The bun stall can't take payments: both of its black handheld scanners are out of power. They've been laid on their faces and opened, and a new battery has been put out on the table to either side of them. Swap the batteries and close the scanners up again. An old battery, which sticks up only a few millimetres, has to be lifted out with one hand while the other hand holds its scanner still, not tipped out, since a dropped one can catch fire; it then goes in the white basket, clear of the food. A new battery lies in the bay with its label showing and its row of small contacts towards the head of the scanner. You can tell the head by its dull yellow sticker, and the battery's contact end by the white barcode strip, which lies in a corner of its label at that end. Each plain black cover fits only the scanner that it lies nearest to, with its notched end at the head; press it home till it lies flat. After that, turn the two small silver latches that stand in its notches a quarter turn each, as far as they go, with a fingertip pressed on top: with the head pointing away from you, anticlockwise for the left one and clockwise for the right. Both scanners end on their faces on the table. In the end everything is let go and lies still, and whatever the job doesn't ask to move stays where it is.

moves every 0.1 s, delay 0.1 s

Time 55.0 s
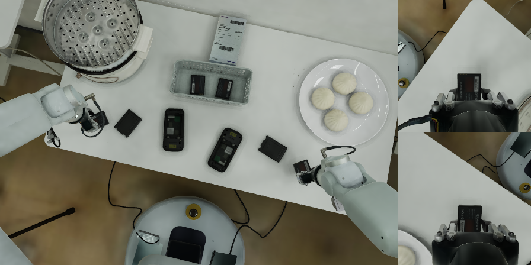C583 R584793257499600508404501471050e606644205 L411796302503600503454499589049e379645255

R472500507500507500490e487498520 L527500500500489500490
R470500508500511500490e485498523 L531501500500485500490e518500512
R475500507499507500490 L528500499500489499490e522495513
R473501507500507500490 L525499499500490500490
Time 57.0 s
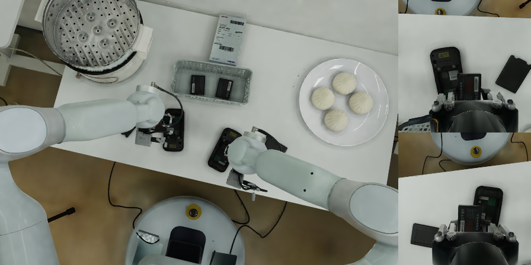C583 R530793271504600507408501539050e583655234 L463796301499600505401498515049e411649271

R482500506501506500490 L522499502501490499490
R486500505500505500490e495510505 L517500501501493499490e505508502
R489501504499502503490e502510500 L512501502502496497490
R490502504500501505490 L512502501503499495490
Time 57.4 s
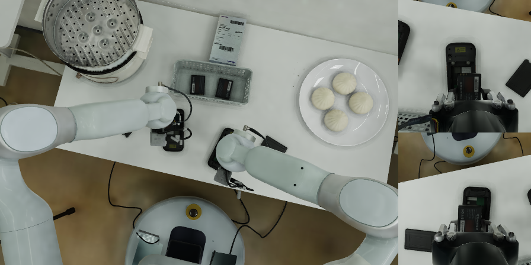C583 R523793272504600507411501545050e580658236 L470796301500600507400499503049e414652272

R494502504500501505490 L509502501503500496490
R495502503499501505490 L508501499502500497490
R497503503499501505490 L506503500502500496490
R499505503500501505490 L504505500503500496490
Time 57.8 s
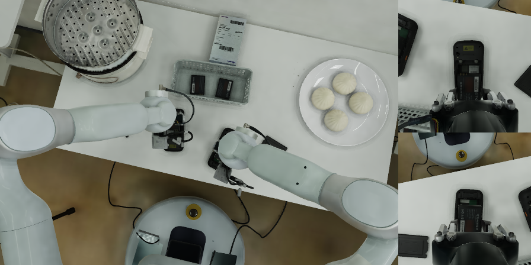C583 R520794273497600506411495545050e581660236 L474796302505599511400505503049e412653272

R499507502500501505490 L502507499503500496490
R501505502 L501505498
R502502502 L499503499
R502500502
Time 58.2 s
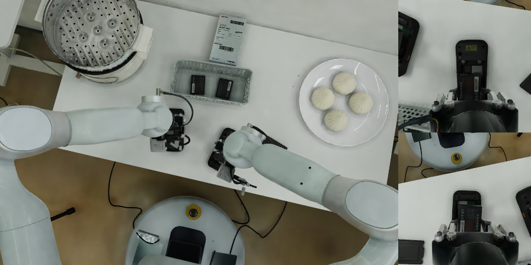C583 R519796273492600505412490546050e583662234 L475798302509599514400509503049e410655272

R501500502
R501500502
R501500502
hold
hold
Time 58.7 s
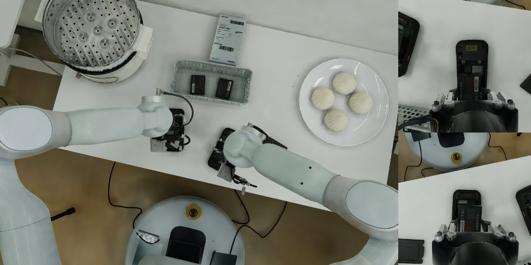C583 R519796274492600505412490546050e583662234 L475798302509599514400509503049e410655272

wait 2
R498501496 L498501495
R496503491 L497503490
R496507491 L497507489
R498510494 L499510493
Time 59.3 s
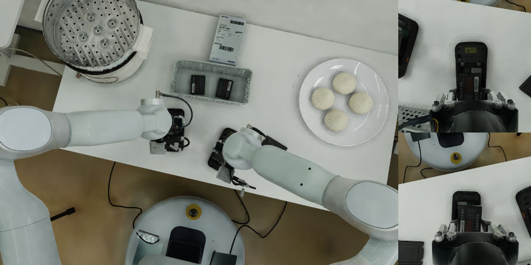C583 R518797273492599506412490546050e583663234 L474799300509599514400509503049e410655272

R501510497 L499509496
R501508499 L500507499
R501506499 L500505501
R500505499 L499504500
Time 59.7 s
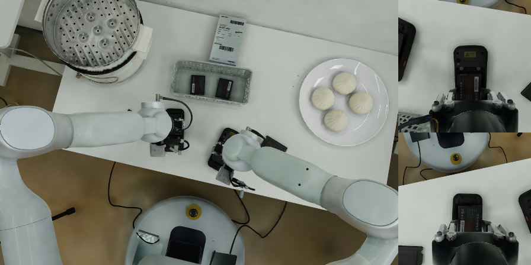C583 R518800272491599506412490546050e583665235 L474802299509599514400509503049e410657272

R502503500 L498502499
R503501501 L497501498
R504501500 L497501497
R505501500 L497500496
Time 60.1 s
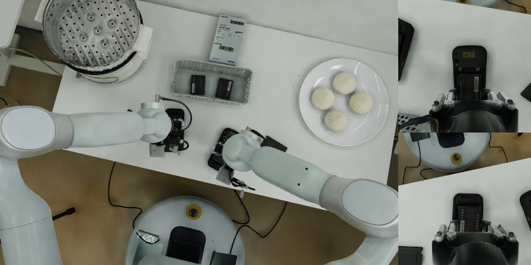C583 R518801272491599506412490546050e583665235 L474803299509599514400509503049e410657272

R504501500500501497490 L499501497498500502490
R502502500501500494490 L499501499497500504490
R499502500501499493490 L501502501497500505490
R498503499501499494490 L501502502497500505490
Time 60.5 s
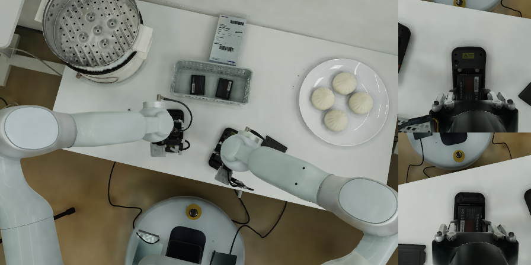C583 R520801272496600506412494547050e581665236 L473804298506599511400505503049e413657272

R498503499501500494490 L501502501496500505490
R499503498500500494490 L501502502496500505490
R499503498500499496490e495507503 L501502502
R500503499e500508500 L501501501e498505500
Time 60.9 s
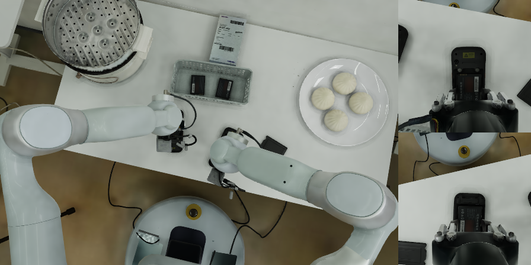C583 R519802272504600508411500546050e577665239 L473805298499600506400499503049e417658273

R499503499 L500501500e495505500
R500502499 L501501500
L501501499
hold
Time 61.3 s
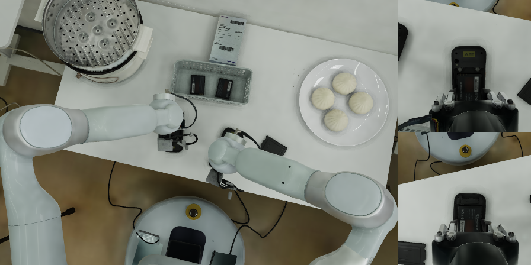C583 R519803272505600508411501546050e577667239 L473805298498600506400498503049e417660273

hold
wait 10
R500500500500500500514 L501501499500500499514
R500499500500500500509 L501500499500500499511
R500499500500500500507 L500500499500500500509
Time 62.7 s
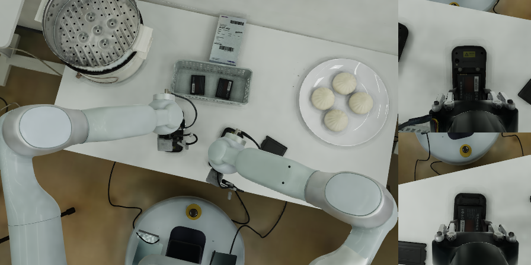C583 R519803272505600508411501546055e577667239 L473805298499600506400499503054e417660273

hold
R501490501500498500500 L500496500
R501481501500496500500 L500492500
R510481503500489500500 L499487501500501500500
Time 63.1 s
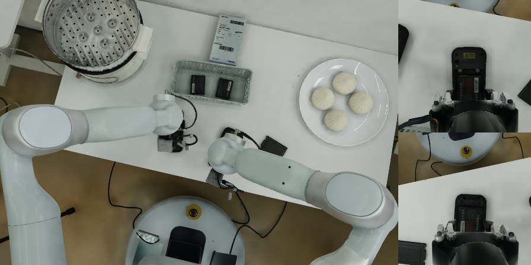C583 R519801271505600507410501544058e577666239 L473805298499600506400498503059e417659273

R516485505499483500500e514486490 L498483503500502500500
R524492506499481500500e516490489 L491485504501505500500
R524496506500482500500 L484488505501508499500
R527498506500482500500 L478493504500509500500
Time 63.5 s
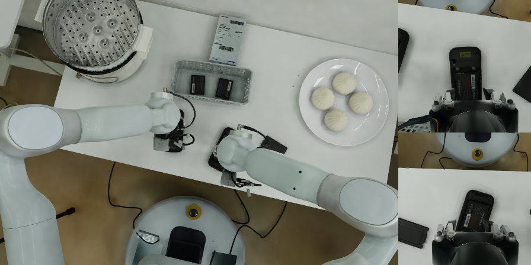C583 R524797272502600507402501520058e581661236 L471800298499600506400499509059e414656272

R526498506500481500500 L477496505500509500500
R528498507500482499506 L477498505500510500505e480497495
R527498506500482499506 L475498505500509500505e479498494
R526499506500482500508 L477498504500509500507
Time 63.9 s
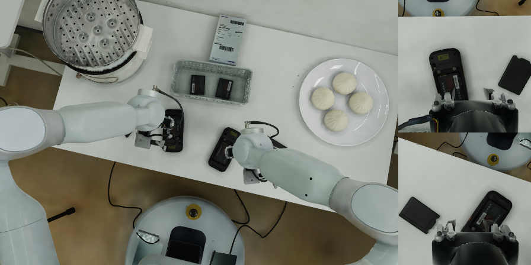C583 R533796274500600507400501491061e585658233 L461799300500600506403499523061e407653271

R526499506500482500505 L477498504500509500505
R527499506501482500506 L477498504500509500506
R526498506501482500500 L476498505501509500500
R527498505500482499505e497483499 L477498505501509500506
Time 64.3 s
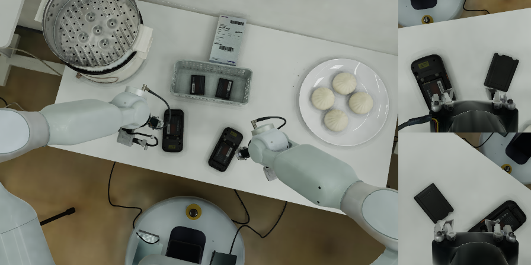C583 R540796276497600507406500466068e588656230 L454799301501600505406499535067e401652269

R527498506500482499500e491479503 L476498504500509500500
R528498507501480499505 L477498504500509500506
R526498507502481499500 L477498506500508500500
R518499505501490499500e491487504 L485498505500505500500
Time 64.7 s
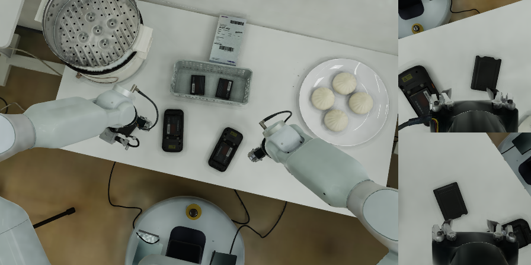C583 R550796277495600506422500438074e586650230 L444799302502600505413499549074e395651266

R515499504501492500500e489488506 L487498506501504500500
R515499505501488499500 L487499505501505500500e502492499
R517500504501489499500 L485500504501505500500e504491500
R511500504500493499500 L489499505501504501500
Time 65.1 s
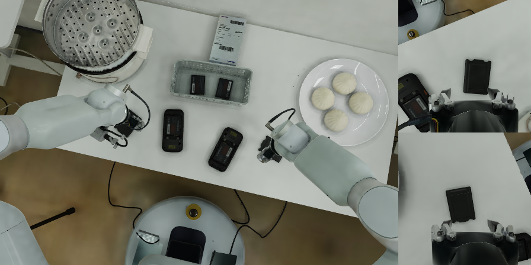C583 R555797278494600506431500427075e584647231 L439800303503600505416500555076e394650265

R508502503500494499500 L493501504
R505504504501493500500 L497503503500502500500
R505506502501493500500 L497505502500503500500
R505507501500493500500 L497506502500503500500e510498504
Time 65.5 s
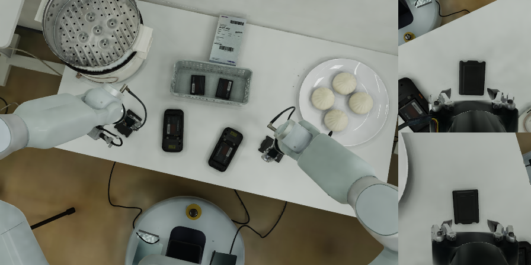C583 R558798279493600505441500420075e583647232 L436801304503600505419499559076e395649265

R504507501500493500500 L497505502501503500500e511497504
R504505502501495500500 L496503502
R503502501 L498500502
R502500501 L500499502
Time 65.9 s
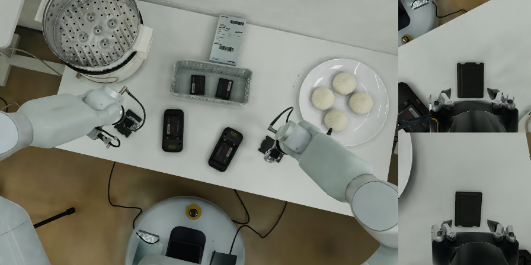C583 R559800279492600505448500415075e582648233 L435803304503600506421499561076e397649266

L500498502
L500498502
L500499502
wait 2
R504505498 L496504498
R507508496 L494508496
R509510494 L493511493
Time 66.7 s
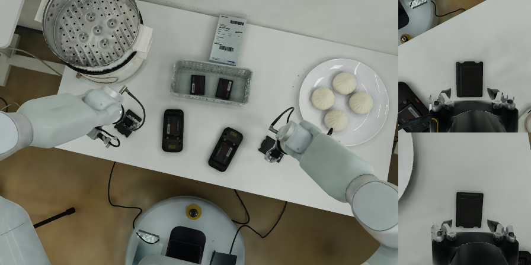C583 R560801279492600506448501415075e582649233 L435803304503600506421498562076e397649266

R507509496 L494510493
R505507497 L495507495
R503506498 L497507496
R502507499 L499508498
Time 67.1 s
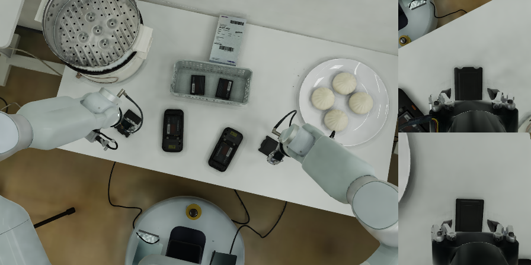C583 R562804278492600506448501415075e583651233 L433806302503600506421499562076e397651267

R501508500 L499509498
R500508499 L500508499
R499505500 L501505499
R498502500 L501503499
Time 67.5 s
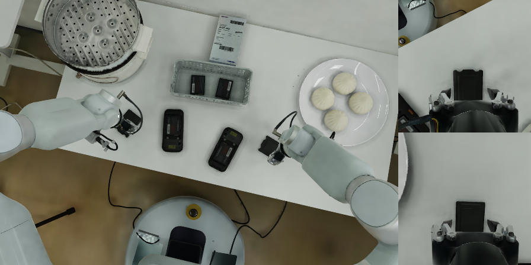C583 R563807278492600505447501415075e583653233 L432809302503600506421498561076e397652267

R498501501500500500491 L501501500500500500491
R498500500500500500491 L501501499500500500491
R498500500500500500482 L501501499500500500482
R498500500500500500482 L501501499500499500482
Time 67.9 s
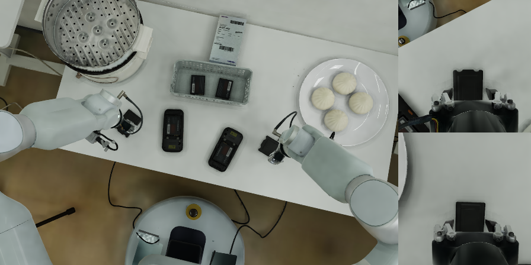C583 R563807278493600505447501415066e583653233 L432809302503600506421498561067e397653267

R498500500500500500482 L501501499499499500482
R499500500500500500482 L501500499499500500482
R499500500500500500491 L501501499500500500491
R499500500500500500491 L500501499500500500491
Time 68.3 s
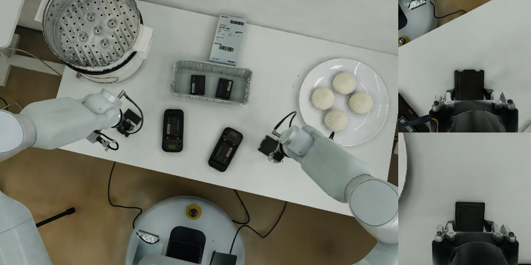C583 R563807278493600506447501415060e583653233 L433809302503600506421498561058e397653267

R500500500500500500491 L500500499500500500491
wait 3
R500491500500503500490 L500496499
R500483500499507500490 L500492499
R498479502500513500490 L500487502500498500490
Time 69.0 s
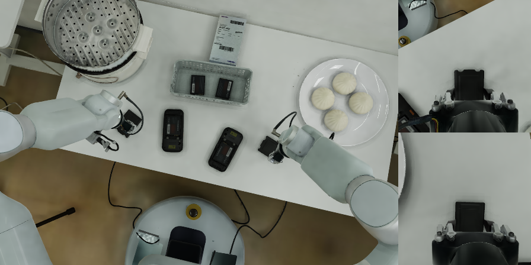C583 R563805277493600505445500417060e584652233 L433809301503600505421499561058e397652267

R497480502500518499490 L499483505501495500490
R491484499500519500490 L502481504501493500490
R486487500500519500490 L506481503500492500490
R483491498500519500490 L513484503500492500490
